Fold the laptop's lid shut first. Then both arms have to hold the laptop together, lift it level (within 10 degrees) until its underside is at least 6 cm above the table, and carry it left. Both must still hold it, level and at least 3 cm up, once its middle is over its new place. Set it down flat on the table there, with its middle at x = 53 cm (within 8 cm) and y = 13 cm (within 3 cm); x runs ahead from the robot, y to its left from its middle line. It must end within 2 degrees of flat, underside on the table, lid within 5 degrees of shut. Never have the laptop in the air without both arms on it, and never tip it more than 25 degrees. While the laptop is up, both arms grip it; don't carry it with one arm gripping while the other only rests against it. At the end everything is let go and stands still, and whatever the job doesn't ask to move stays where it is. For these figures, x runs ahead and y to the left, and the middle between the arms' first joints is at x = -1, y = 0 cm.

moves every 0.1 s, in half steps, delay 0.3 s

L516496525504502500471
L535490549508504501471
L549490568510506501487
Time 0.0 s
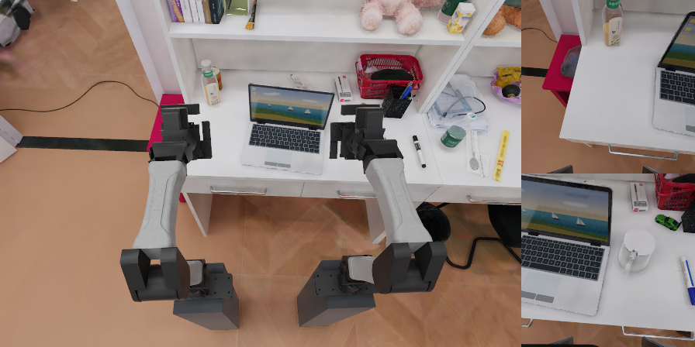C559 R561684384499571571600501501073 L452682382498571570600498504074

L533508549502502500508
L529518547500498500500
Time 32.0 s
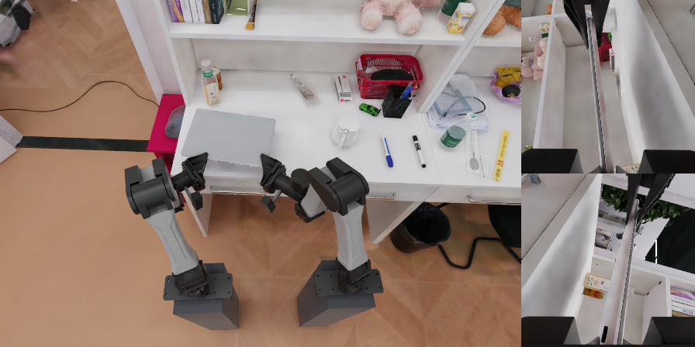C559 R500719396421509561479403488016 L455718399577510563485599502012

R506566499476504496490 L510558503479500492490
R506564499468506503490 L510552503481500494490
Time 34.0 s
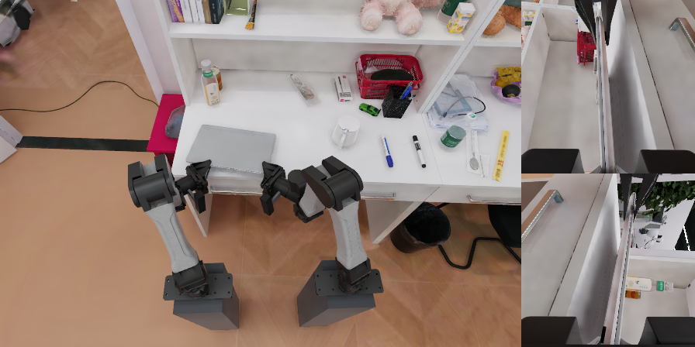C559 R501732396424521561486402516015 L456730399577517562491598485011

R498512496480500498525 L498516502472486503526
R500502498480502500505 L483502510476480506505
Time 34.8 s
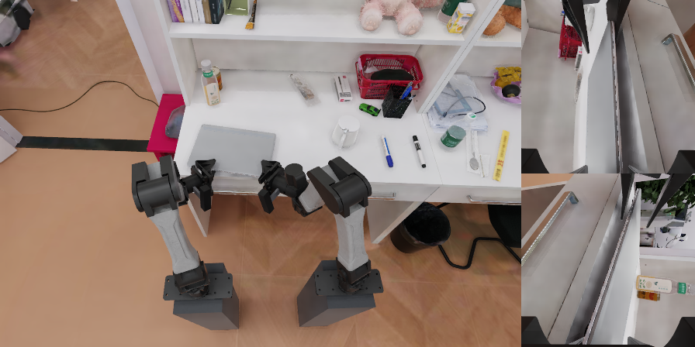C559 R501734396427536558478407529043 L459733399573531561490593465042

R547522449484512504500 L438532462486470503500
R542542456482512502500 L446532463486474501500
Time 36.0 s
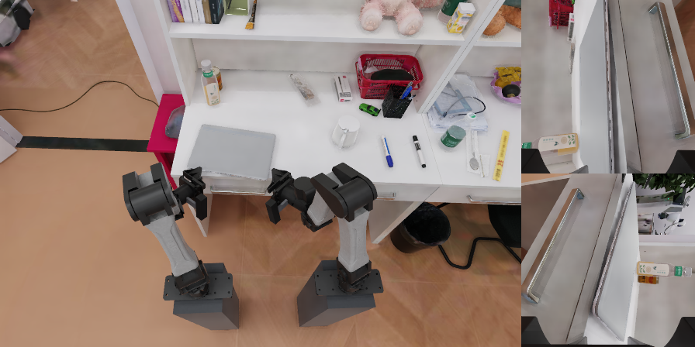C559 R510734387432533565483406529043 L447736391558535573490593463041

R530542459476508500500 L467506473488480499500
R526546461476506500500 L474512476488482497500
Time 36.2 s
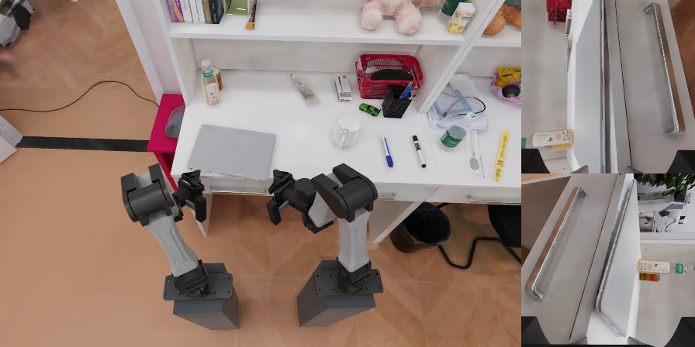C559 R512734387433533566483406530043 L446737389557537574491592461041

R523546464478506500500 L476512478488482497500
R521546464478504498500 L476514478488484497500
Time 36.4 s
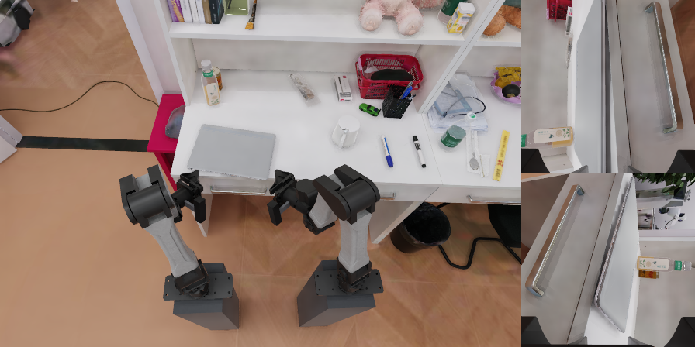C559 R513734386434533567484406530043 L445736388556537575492592461041

R521550464476504498500 L476514478490484499500
R519552464476502498500 L476514478490484499500
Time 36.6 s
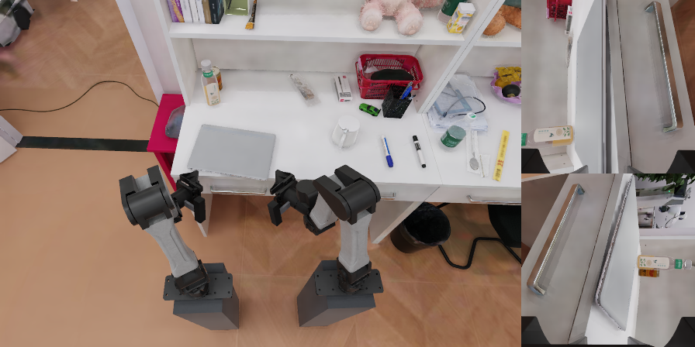C559 R513733386434533568484406530043 L445736388555537575492592461041

R515542470480502498500 L480512484490486499500
R508528481486502499500 L487506491494490499500
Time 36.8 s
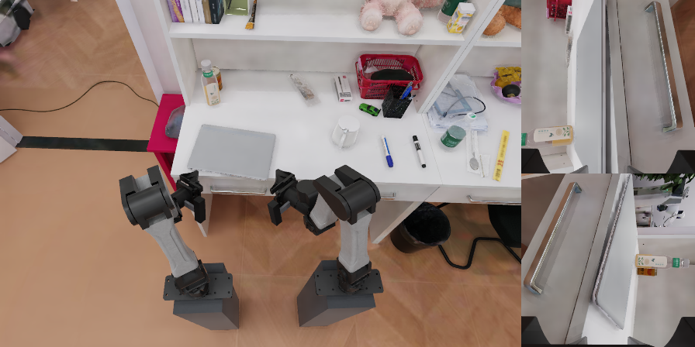C559 R514733386435533568485406531043 L444736388555537575492592460041

R505516489492500501500 L494502497496494498500
R502506496 L498504496
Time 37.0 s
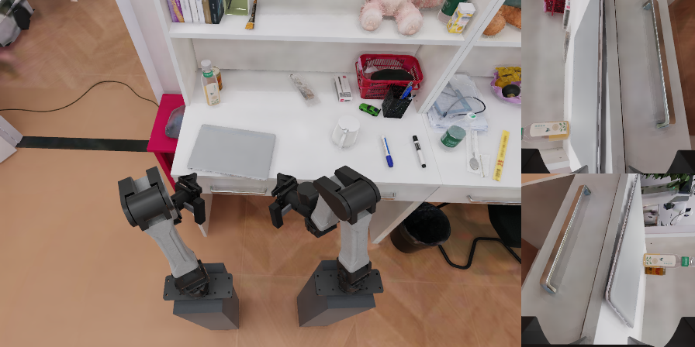C559 R515736383435537567485408535043 L443737386552539576494591458041

R500504498
hold
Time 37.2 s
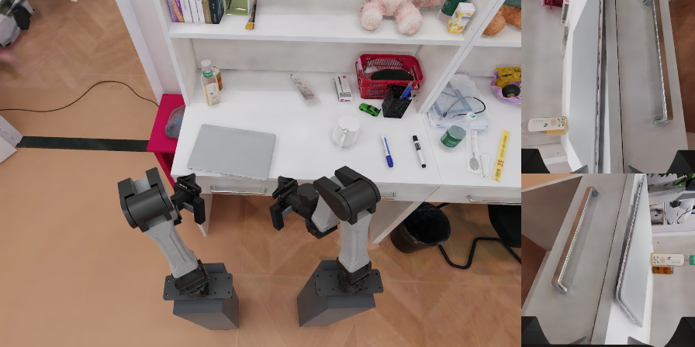C559 R516738382436539566485409539043 L442738386550540577495590457041

hold
hold
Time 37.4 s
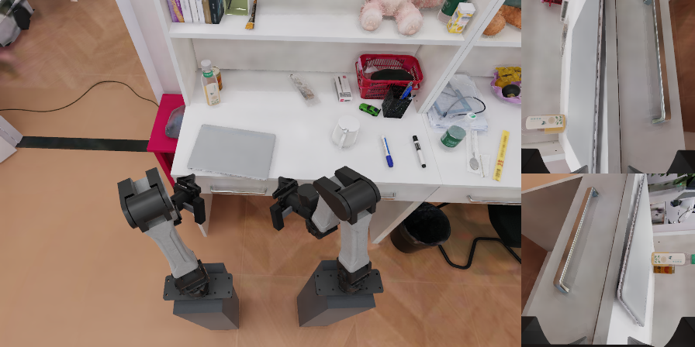C559 R516738381436539566485409540043 L442738386550540577496589456041

hold
hold
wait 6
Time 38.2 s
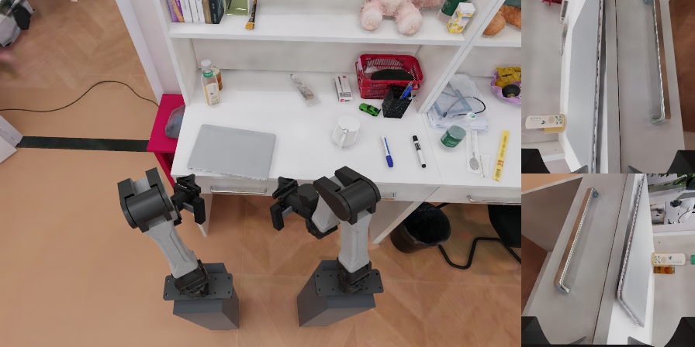C559 R516738381436539566485409540043 L442738385550541577496589455041

hold
hold
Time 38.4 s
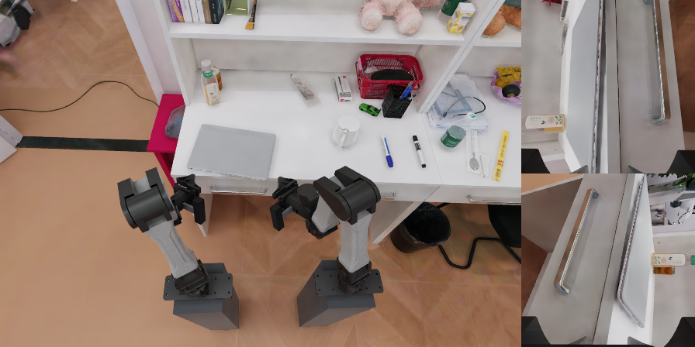C559 R516738381435539566485409540043 L442738385550541577496589455041

done
